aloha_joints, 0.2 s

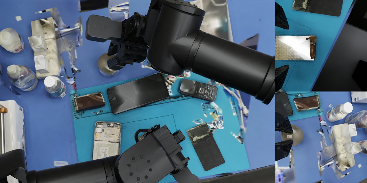R joints -43 -11 68 -72 -8 49 34, 443 56 88, 10 41 -91, 97 -23 1, 16. L joints -30 20 -95 -95 -60 23 -74, 180 -26 27, 1 0 -100, -42 91 0, 79. Camera 162 34 993, 19 -3 -98, -18 -98 0
[-0.517, 0.344, -1.664, -1.659, -1.049, 0.399, -1.286, 0.84, -0.752, -0.194, 1.190, -1.259, -0.147, 0.859, 0.601, 0.17]

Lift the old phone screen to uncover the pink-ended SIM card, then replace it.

[-0.506, 0.328, -1.667, -1.604, -1.041, 0.383, -1.249, 0.84, -0.752, -0.194, 1.189, -1.260, -0.147, 0.859, 0.602, 0.17]
